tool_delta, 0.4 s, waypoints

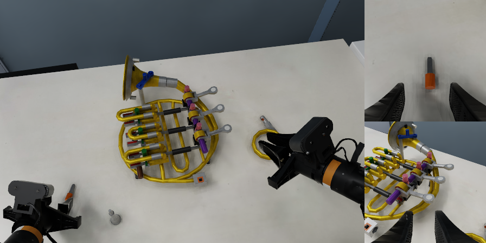R 180 541 307, -61 42 67, 74 0 67, 22. L -291 692 231, 9 71 70, 99 1 -14, 46. Camera 736, 0 83 55, 100 0 0

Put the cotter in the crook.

R500498500501500500501 L494504501499499500499
